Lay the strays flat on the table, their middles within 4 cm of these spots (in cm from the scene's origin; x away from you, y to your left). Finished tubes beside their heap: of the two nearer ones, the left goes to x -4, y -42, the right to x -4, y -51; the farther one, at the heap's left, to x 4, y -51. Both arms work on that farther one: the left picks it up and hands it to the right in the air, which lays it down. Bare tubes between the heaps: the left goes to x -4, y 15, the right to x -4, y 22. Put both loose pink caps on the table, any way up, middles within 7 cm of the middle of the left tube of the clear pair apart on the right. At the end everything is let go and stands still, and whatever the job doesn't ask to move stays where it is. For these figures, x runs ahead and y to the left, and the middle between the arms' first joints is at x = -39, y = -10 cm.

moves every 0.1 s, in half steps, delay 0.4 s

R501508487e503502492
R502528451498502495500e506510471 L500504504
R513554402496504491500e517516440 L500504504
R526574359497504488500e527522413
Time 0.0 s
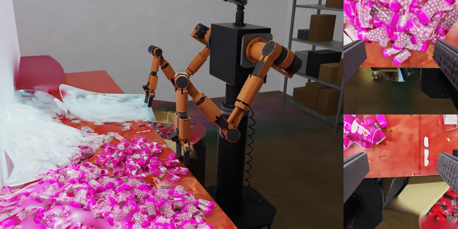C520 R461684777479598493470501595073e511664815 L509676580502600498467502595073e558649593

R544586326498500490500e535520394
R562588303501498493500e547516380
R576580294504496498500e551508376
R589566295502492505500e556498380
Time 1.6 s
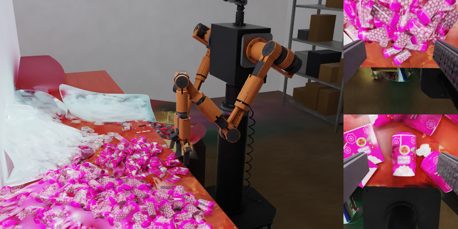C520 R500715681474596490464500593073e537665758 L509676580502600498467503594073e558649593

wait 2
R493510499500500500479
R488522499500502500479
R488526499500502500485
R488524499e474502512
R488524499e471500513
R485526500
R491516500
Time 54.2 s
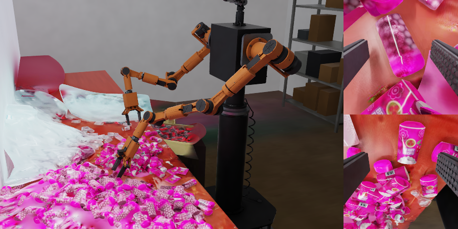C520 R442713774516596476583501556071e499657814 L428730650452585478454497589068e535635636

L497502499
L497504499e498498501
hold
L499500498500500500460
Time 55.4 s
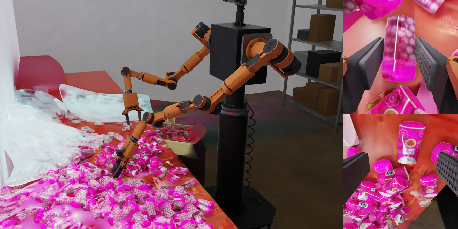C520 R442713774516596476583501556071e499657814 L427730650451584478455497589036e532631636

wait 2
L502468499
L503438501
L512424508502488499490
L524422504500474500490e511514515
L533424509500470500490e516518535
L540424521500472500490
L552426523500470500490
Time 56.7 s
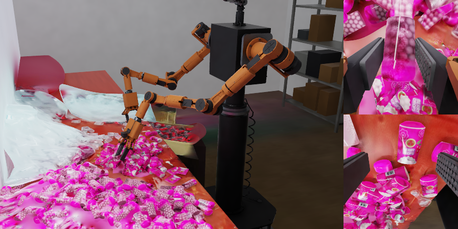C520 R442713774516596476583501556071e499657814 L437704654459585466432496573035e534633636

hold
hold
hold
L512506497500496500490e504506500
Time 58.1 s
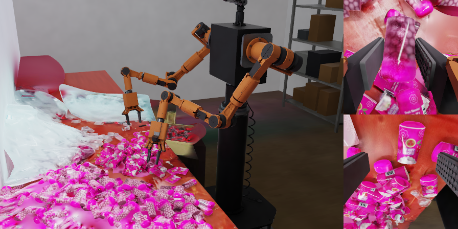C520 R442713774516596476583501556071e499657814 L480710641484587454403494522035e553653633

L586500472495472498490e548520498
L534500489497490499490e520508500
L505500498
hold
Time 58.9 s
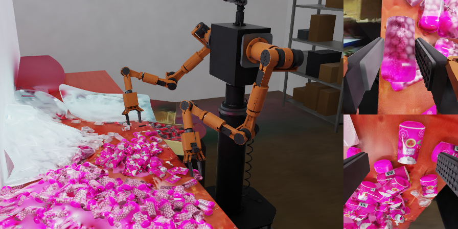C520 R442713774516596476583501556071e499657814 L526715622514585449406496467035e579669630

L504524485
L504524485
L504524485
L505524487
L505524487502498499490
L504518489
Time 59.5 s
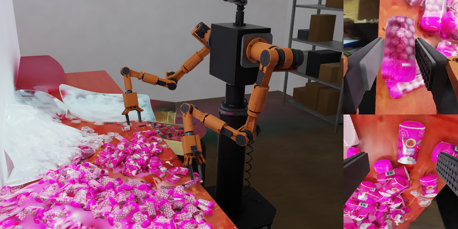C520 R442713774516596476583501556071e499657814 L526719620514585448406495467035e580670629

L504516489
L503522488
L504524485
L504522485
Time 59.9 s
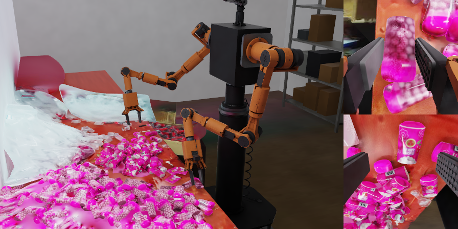C520 R442713774516596476583501556071e499657814 L527723617515585449406496466035e582670626

L504516489
L502512495
L501506497500500500517
L502502499500500500517e500500489
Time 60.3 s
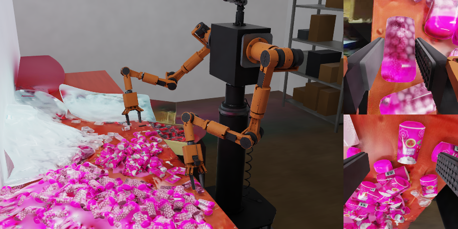C520 R442713774516596476583501556071e499657814 L528728614515585449406496466035e584671624

L500500500500500500514
hold
hold
hold
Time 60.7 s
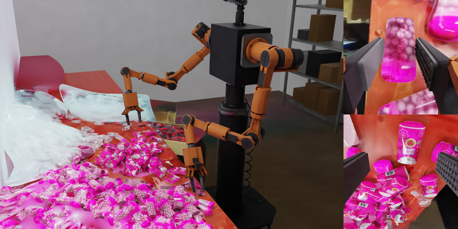C520 R442713774516596476583501556071e499657814 L529730613515585449406496466042e585671623

hold
L494472516
L490446531
L487436539501500502523
L486432542501500502523
L487436539500500500517
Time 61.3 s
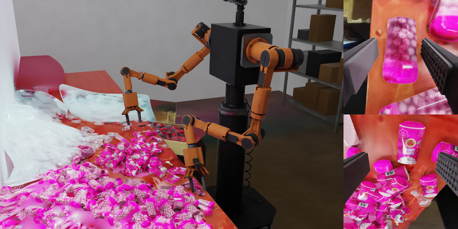C520 R442713774516596476583501556071e499657814 L529729613516585449406497465050e584671623

L488442536
L492468521
L497490508
hold
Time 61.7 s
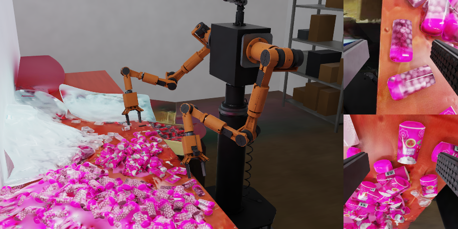C520 R442713774516596476583501556071e499657814 L527715622516585449406496465072e578669629

hold
R501514478509494505500e500504480
R502538427529478515500e501512438
R497542383539466528500e504514406
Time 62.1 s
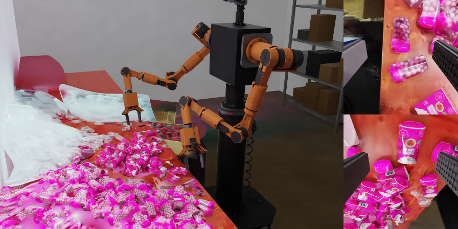C520 R442713774516596476583501556071e499658813 L525710625515585450406496465072e575668632

R494520400528472529500e506510425
R500504452510488513500e505504467
R499502492
hold
hold
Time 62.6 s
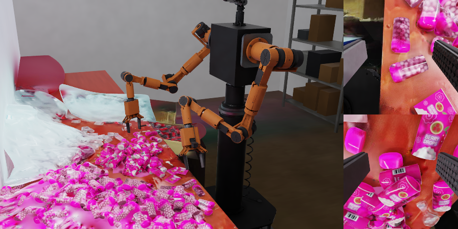C520 R442720759505600497573498568071e500659803 L525710625515585450406496465072e575668632

hold
R497510503500498500481
R494522505501496502481
R495526504501496502486
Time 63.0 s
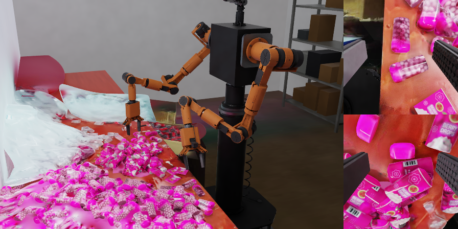C520 R442720755501600500571499571071e500660799 L525710625515585450406496465072e575668632

R499528503
R501528502
R501530502
R500526500
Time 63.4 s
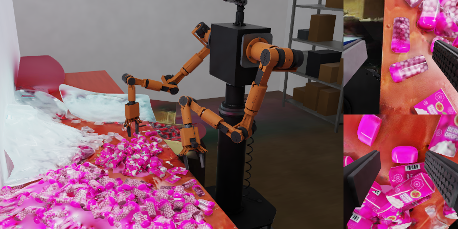C520 R441723755500600500569500572049e501660799 L525710625515585450406496465072e575668632

R500518500
R500514500
R500508500500500500476
R500502500500500500476
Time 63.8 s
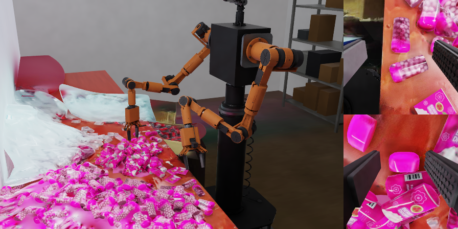C520 R440728756499600501569500572051e502661800 L525710625515585450406496465072e575668632

R500500500500500500484
R500500500500500500490
R500500500500500500490
R502500499500500500490
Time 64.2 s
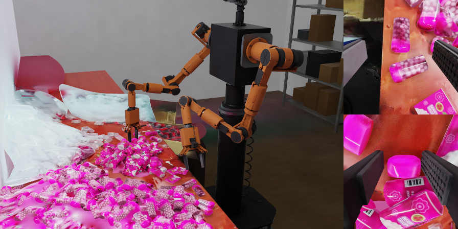C520 R440731756499600501569500572037e502661800 L525710625515585450406496465072e575668632

R500468500
R500436500
R490422522500516500490
R480418544500532500490
R485454531500520500490
R497490508
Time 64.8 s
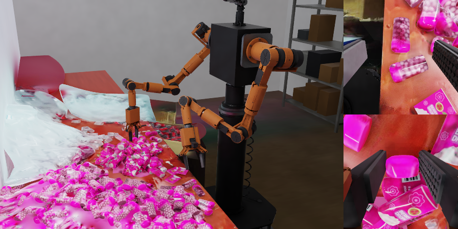C520 R441727756500600501569499572037e502661800 L525710625515585450406496465072e575668632

hold
hold
hold
hold
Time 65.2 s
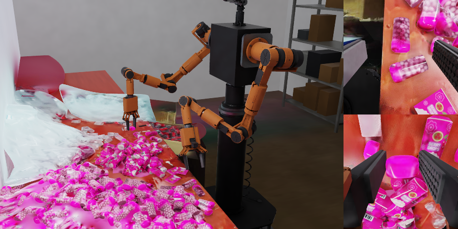C520 R438714762499600501579500562037e498658803 L525710625515585450406496465072e575668632

R483514534500512500490e497496517
R447542610499536498490e492490556
R425558674501554497490e492484585
R441544652500546500490e495484572
R478516567501518502490e501494532
R498502514
hold
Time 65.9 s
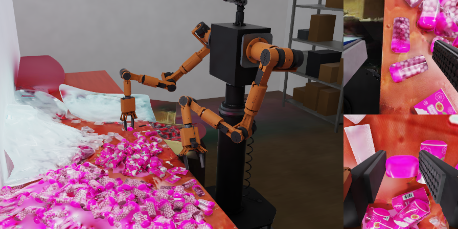C520 R431720776501600500588499547037e497657808 L525710625515585450406496465072e575668632

hold
hold
R499512498
R499524498
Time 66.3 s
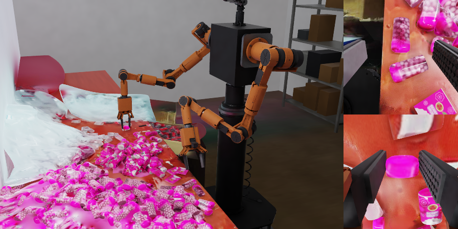C520 R426724791500600501594499534037e497656816 L525710625515585450406496465072e575668632

R500528500
R500526500
R500520500
R500514500
R500506500500500500515
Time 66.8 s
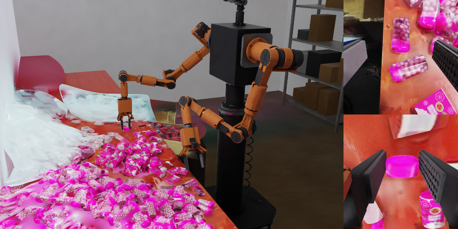C520 R425727790500600501594500534037e497656815 L525710625515585450406496465072e575668632

R500502500500500500515
R500500500500500500513
hold
hold
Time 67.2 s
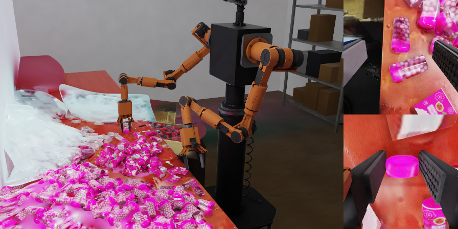C520 R425730790500600501594499534037e498657815 L525710625515585450406496465072e575668632

hold
hold
R500468500
R498436501
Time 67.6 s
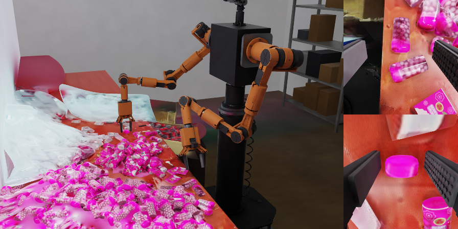C520 R425730790500600501594499534050e497656815 L525710625515585450406496465072e575668632

R497420475500504500523
R501418453500506500523
R500452465498502501516
R499490492
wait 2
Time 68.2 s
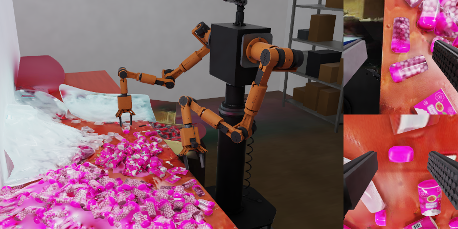C520 R426716786501600501595499532069e495655814 L525710625515585450406496465072e575668632

hold
R499510459e495500474
R499526371e484498417
R502532306e481492375
R506520335e486488392
R504504426e494492452
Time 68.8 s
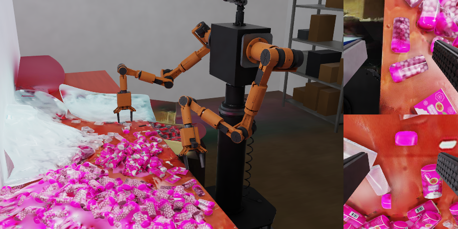C520 R426715782501600501595499531072e493654807 L525710625515585450406496465072e575668632

R501500487
hold
hold
hold
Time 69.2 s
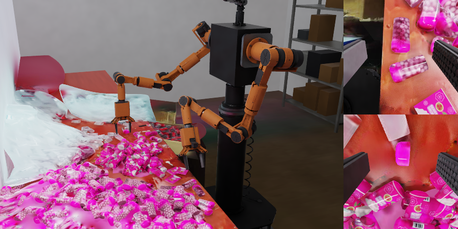C520 R427719752501600500595499532072e491653792 L525710625515585450406496465072e575668632

R500512500502502499467
R502522499503504501467
R503526497501504502476
R503516497500502500495
R502516499
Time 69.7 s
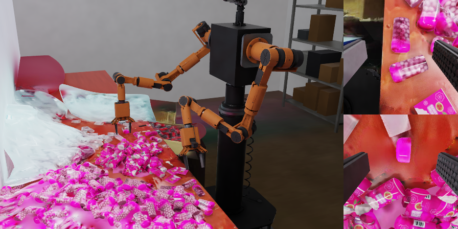C520 R426720752501600501595499531063e491653791 L525710625515585450406496465072e575668632

R500524500
R500528500
R500526500
R500520500
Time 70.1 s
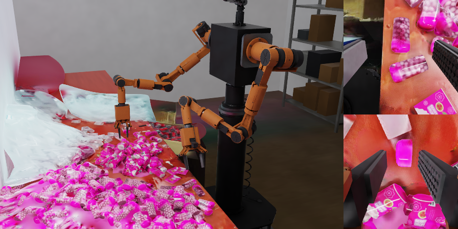C520 R426724752500600501596500530037e492653791 L525710625515585450406496465072e575668632

R502514499
R502508499500500500473
R500502500500498500473
R500500500500498500482
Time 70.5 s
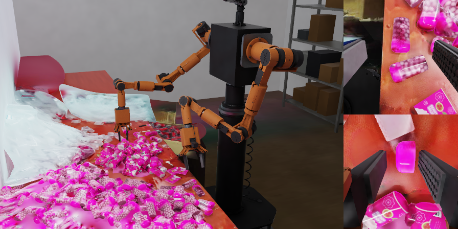C520 R426729752500600501596499529037e492654790 L525710625515585450406496465072e575668632

R500500500500500500491
R500500500500500500491
R500500500500500500491
R500468500
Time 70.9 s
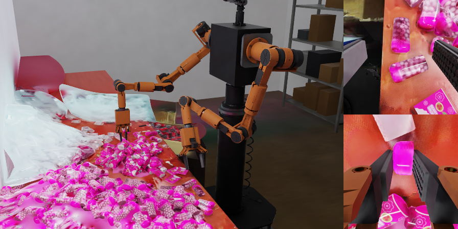C520 R426730752500600501595499530020e493654790 L525710625515585450406496465072e575668632

R500436500
R497416499500496500490
R500410500500490500490
R498446501500494500490
R498486501
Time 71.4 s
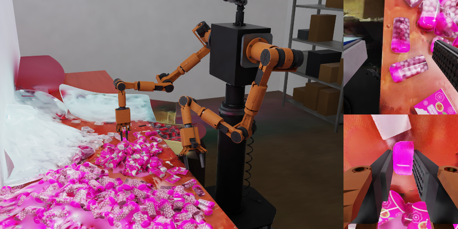C520 R427724752501600501595499530020e492653790 L525710625515585450406496465072e575668632

hold
hold
hold
R511518552497500499490e518518545
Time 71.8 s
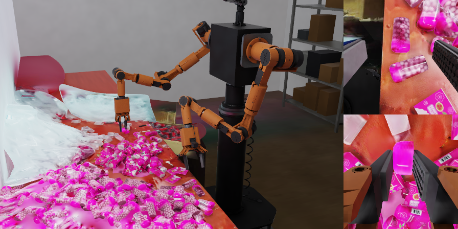C520 R427713752500600501594499534020e489651791 L525710625515585450406496465072e575668632

R539546669495502498490e560546637
R566552762500502500490e597548704
R564530728e588524671
R533508601e540504574
R507502521
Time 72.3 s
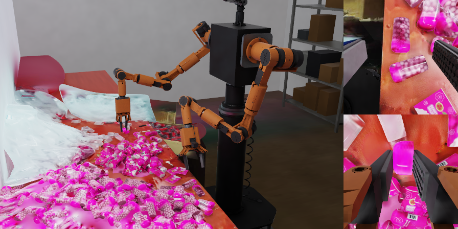C520 R429715760501600499594500534020e492653798 L525710625515585450406496465072e575668632

hold
hold
hold
R501512497503498501490
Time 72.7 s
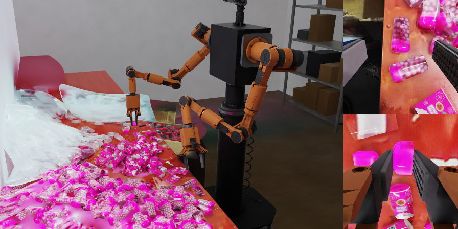C520 R438721795501600500594499533020e505659825 L525710625515585450406496465072e575668632

R501524497
R500516500
R500518500
R500526500
R502528499
R500524500
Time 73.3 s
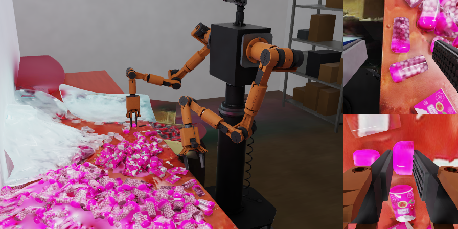C520 R438723795500600501594500534020e506659824 L525710625515585450406496465072e575668632

R500518500
R500514500
R500508500500498500515
R500502500500498500515
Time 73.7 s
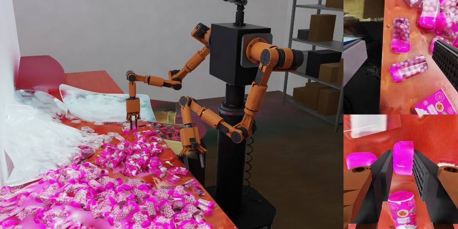C520 R438728795500600501594500534020e507660824 L525710625515585450406496465072e575668632

R500500500500500500513
hold
hold
hold
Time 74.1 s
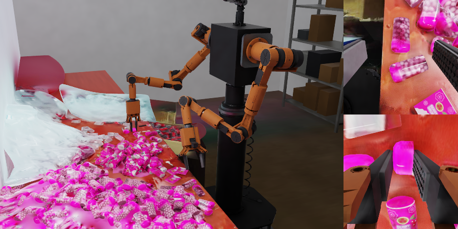C520 R437730795500600501594500535031e508660824 L525710625515585450406496465072e575668632

hold
R500468500
R500436500
R497422499500500500540
R498422501500500500540
R498424501500500500528
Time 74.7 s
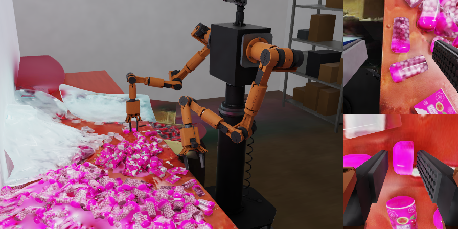C520 R438729794501600501594499535033e507660824 L525710625515585450406496465072e575668632

R500430500500500500509
R500460500
R498490501
hold
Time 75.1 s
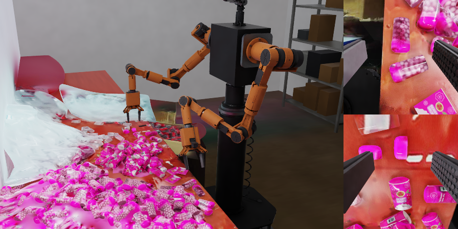C520 R438714794501600501594499535067e503658824 L525710625515585450406496465072e575668632

hold
hold
hold
hold
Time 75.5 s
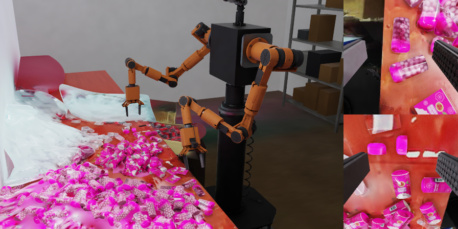C520 R438707794500600501594499535072e500656824 L525710625515585450406496465072e575668632

hold
hold
hold
hold
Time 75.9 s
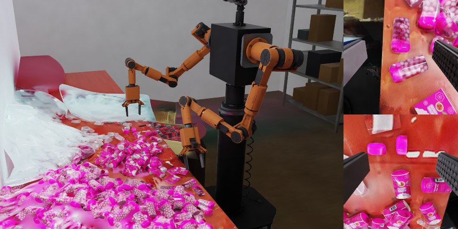C520 R438707794500600501594499535072e500656824 L525710625515585450406496465072e575668632

hold
hold
hold
hold
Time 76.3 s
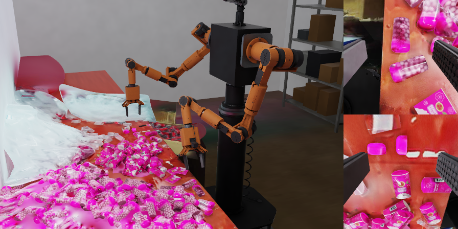C520 R438707794500600501594499535072e500656824 L525710625515585450406496465072e575668632

done
